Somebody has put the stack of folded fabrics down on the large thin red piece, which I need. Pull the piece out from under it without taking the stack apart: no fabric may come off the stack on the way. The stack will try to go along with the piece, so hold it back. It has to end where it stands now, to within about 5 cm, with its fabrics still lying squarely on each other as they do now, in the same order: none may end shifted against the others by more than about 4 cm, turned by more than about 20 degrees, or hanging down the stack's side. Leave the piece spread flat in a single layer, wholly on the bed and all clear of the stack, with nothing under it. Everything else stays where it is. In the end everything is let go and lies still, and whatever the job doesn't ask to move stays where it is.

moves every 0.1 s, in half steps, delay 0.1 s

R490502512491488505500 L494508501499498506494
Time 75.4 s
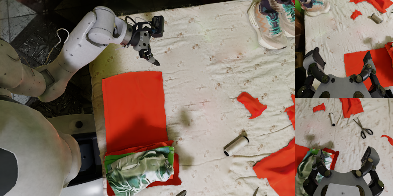C576 R541693198577558527534499406121e424687162 L516684342582557496493503400121e404683306

R478504525482474509500 L488518502500496512494
R467500541480470509500 L480526501500498512489
R459498550480472509500 L475532502500498512492e468496519
R471498540487482506500 L481524503501498508495e468494523
R473498540487480504500 L480526501501500508492
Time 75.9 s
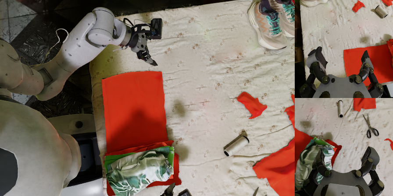C576 R534695206565568533552491415121e428686158 L511689343577564498496502400109e402683307

R460504548483474507500e535492475 L474534500498498510493
R471500538489482506500e531492473 L480526501499498508495
R472500536487482506500 L479526503500496510492e472492520
R460502546483474507500 L475532506500496512493e467490525
R471498540489480504500 L480526501501500508495
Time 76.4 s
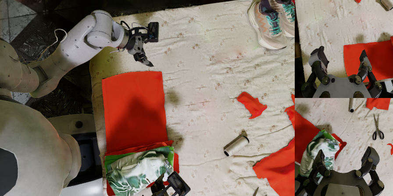C576 R525696216554577534567485427121e436685154 L506696343572570499498501400098e396682310

R473498538489482506500e559478463 L480528501499498508492
R460504548482476509500e616438412 L475536502500498512492
R475502530483480503500 L480528501500498510495e477490518
R478504521482480501500 L480528501498498510492e474488522
R463504542481474507500e619416465 L473536502500498512493
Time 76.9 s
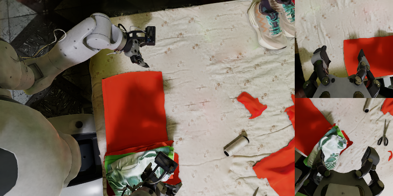C576 R516697227542584535580483442121e453676145 L501703344566575500499501400088e391680312

R477502529483480503500e598426474 L480530501501498508495
R486498524484482501500 L482530501499498508492
R465502541483476507500 L478538500498498512493e481490517
R476498535487482504500e572438518 L482530499498498510495e480488523
R480498535486480502500e568442532 L480530499500498510492
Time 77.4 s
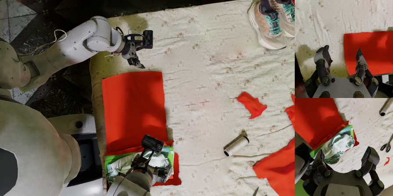C576 R506698237529591530591484461121e475661144 L496710344560580501502500400076e388679314

R466504545483474505500 L478538500500498512493
R473500538487482504500 L482532499500498510495
R475508538487482504500e544460550 L484530499501498508492
R464520545483474507500e546458564 L480538499498498512493e487490518
R476512536487480504500 L484532497498498510495e488488522
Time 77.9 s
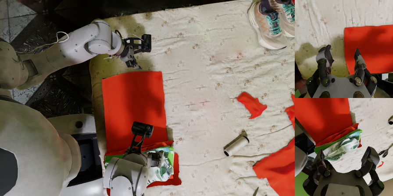C576 R498701246519596522597486480121e488650154 L492718344553585502504500400065e386678316

R478520533487482504500 L486532500501498508492
R472534534484478510500e520478560 L484538497500498510493
R473530530488480508500e522470550 L487532496498498510495
R488526522489484502500 L488526496499498508492
R489530516489484504500 L492526497499498506493e497492516
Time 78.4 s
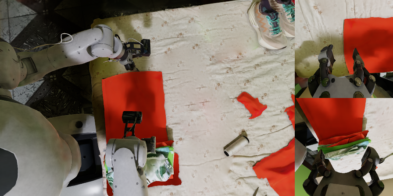C576 R492707254510599514600491499121e494644167 L488726344546589503505500400055e384676318

R485530516491486505500 L492526497499498506500e497490520
R488526512491490503500e513470533 L490522498501500506500
R488520508493490503500e517458531 L492516499499500506500
R503512505492490501500 L494514499499500506492
R501512504491490503500 L498510500501498506492
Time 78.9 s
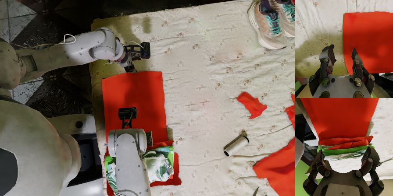C576 R489714257505600507599495510121e496640175 L487730343542591502507500400049e384675321

R497514506493488503500 L498510500501498504495
R497514504493488503500e509462530 L498510498499500504500e501490520
R495514503491490505500e511452532 L496510497499500506500e502488525
R508506501492490499500 L496508501
R504504503 L500506500
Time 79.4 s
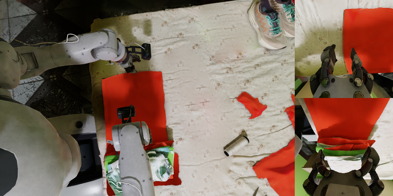C576 R488717257500600501598499519121e497635181 L486733343538593503508500400043e385674323

Re503488507
Re501490504
R504498501
hold
hold
